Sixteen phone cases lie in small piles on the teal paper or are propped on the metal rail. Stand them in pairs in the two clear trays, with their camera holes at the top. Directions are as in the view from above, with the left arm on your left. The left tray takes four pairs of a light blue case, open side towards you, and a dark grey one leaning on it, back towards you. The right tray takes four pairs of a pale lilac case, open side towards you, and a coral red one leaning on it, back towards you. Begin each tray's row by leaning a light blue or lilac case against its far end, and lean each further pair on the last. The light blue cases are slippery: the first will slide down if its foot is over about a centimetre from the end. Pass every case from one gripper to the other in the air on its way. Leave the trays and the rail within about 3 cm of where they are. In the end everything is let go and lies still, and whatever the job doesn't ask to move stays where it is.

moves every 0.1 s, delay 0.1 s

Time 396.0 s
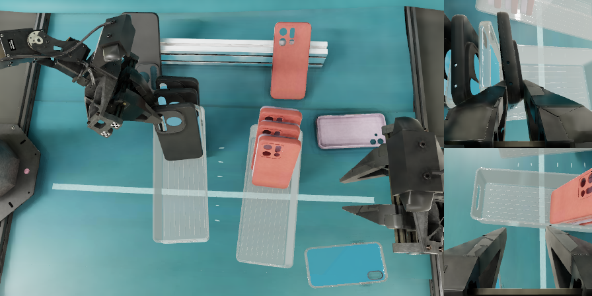C575 R542634264435576500502501600031 L468657306573565478498470405010

R515539526503501485500
R516540527502501485500 L500501498
R518540526502501484500 L500501498
R518541526502501484500
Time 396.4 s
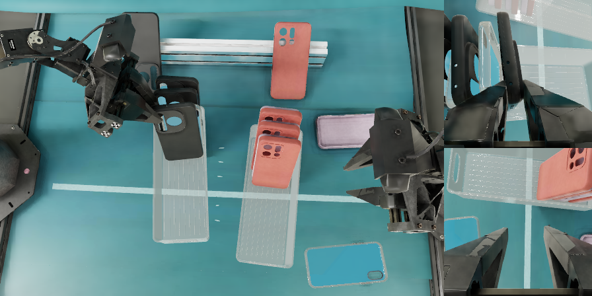C575 R546643271445584501500499600030 L468657306573565478498470405010

R519542527502501483500
R515533520501501487500 L500501498
R516533520501501486500
R518537521501499484500
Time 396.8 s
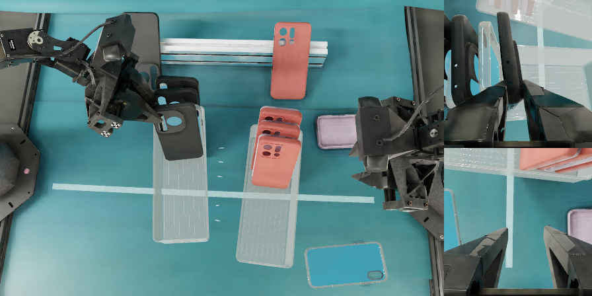C575 R551651279457590501500498600030 L468657306573565478498470405010

R521542526501500482500
R517533520501501486500
R518533518501501486500
R520537520501500485500
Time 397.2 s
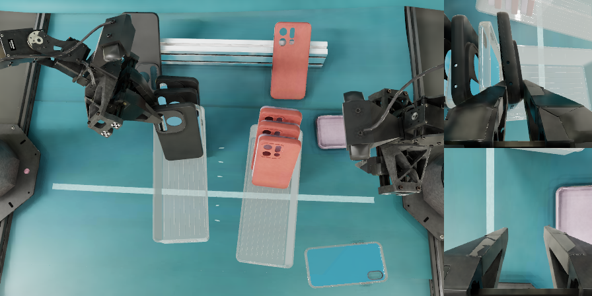C575 R556660285469595502498497600030 L468657306573565478498470405010

R523541525501500483500
R519532519500501486500
R518529516500500487500
R518529515500499487500
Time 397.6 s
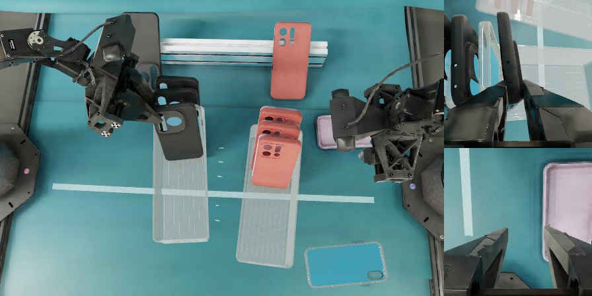C575 R561668292481598502497497600030 L468657306573565478498470405010

R518529516500500487500
R517525514500501489500
R516522511500500490500
R514518508500500492500
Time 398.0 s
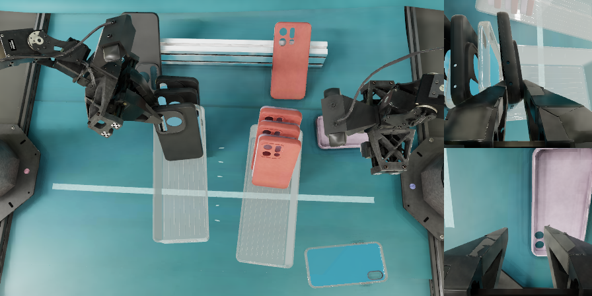C575 R564674297491600503496497600030 L468657305573565478498470405010

R514517506500500492500
R513516505500500493500
R513515505500500493500
R514515505500500493500
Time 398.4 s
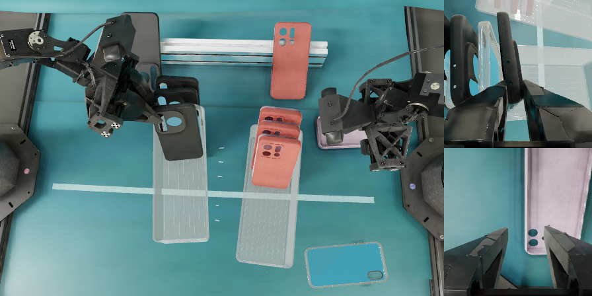C575 R565677299495600503495496600030 L468657305573565478498470405010

R514515505499500492500
R512514504499500493500
R512512502499500494500
R510509501500500495500
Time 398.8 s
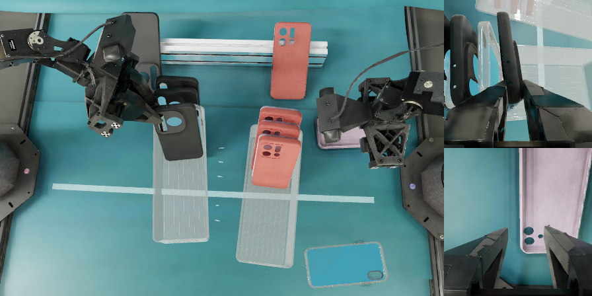C575 R566679300498600503495497600030 L468657305573565478498470405010

R510509500499500495500
R510509500499500496500
R510508500499500496500
R510508500499500496500
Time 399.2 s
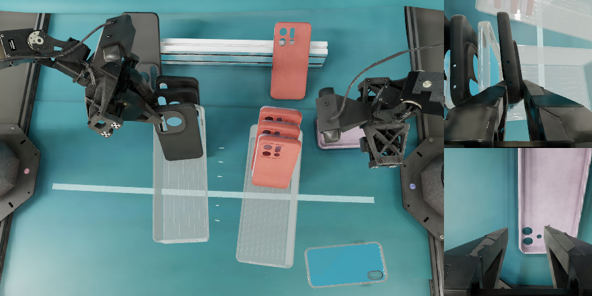C575 R566679300498600503495497600030 L468657305573565478498470405010

R510507500499501496500
R510508499499501496500
R510508499499500496500
R510508499499500495500
R510508499500500496500
R510508499499500495500
R510508499499501496500
R510508499499501496500
R509507500499501496500
R509507499499501496500
R509507499499501496500
R509507500500500496500
R510507499500500496500
R510508499499501496500
R509507499499501496500
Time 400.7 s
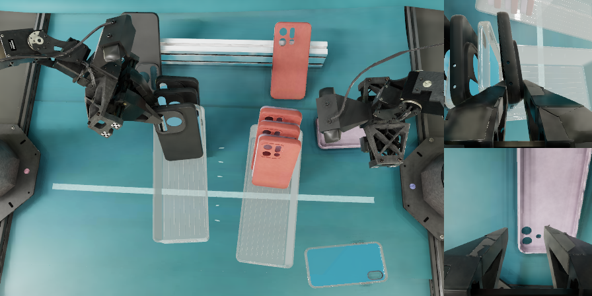C575 R566679301498600503495497600030 L468657305573565478498470405010

R509507499499500496500
R510508499499500495500
R509507500499501496500
R509507500499501496500
R510510499499501496500
R512513499499501495500
R513515499499500495500
R514516499499500495500
R514516500499500495500
R514516500498501495500
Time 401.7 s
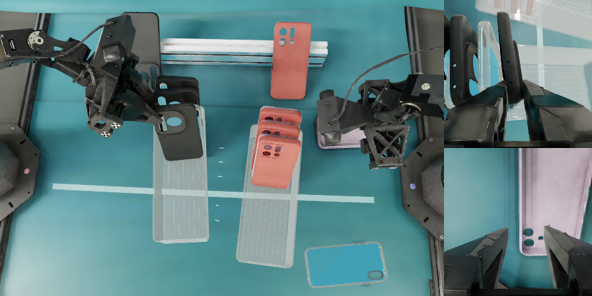C575 R567681300498600503495497600030 L468657305573565478498470405010

R514516500499500495500
R515516499498500496500
R515516498498500495500
R515516499498501495500
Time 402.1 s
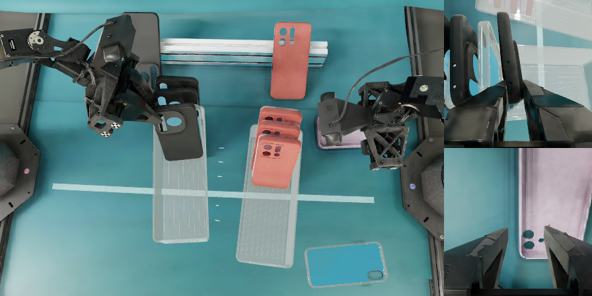C575 R568684301499600502494497600030 L468657305573565478498470405010

R514516498499501495500
R514514498499500496500
R514514498498500495500
R515515498498500495500
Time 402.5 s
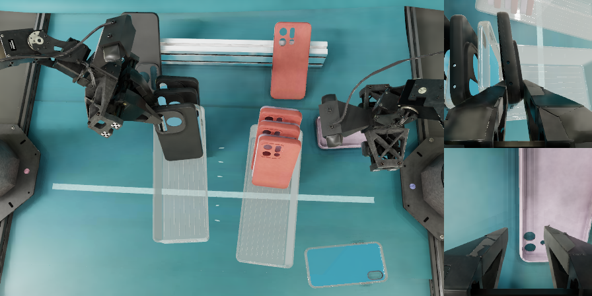C575 R569687301499600502495498600030 L468657305573565478498470405010

R515515498498500495500
R515515497498500495500
R514515498499501495500
R513516498499501496500
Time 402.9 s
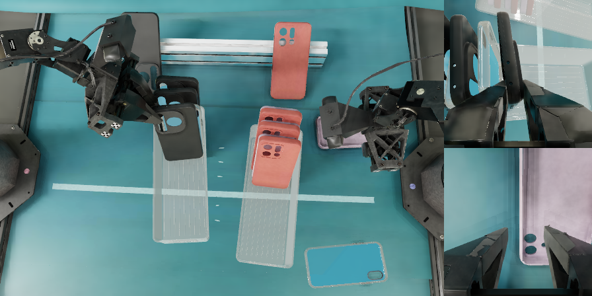C575 R570689301500600502495498600030 L468657305573565478498470405010

R513515497498500496500
R512515497498500495500
R512516497499500495500
R512513497499500496500
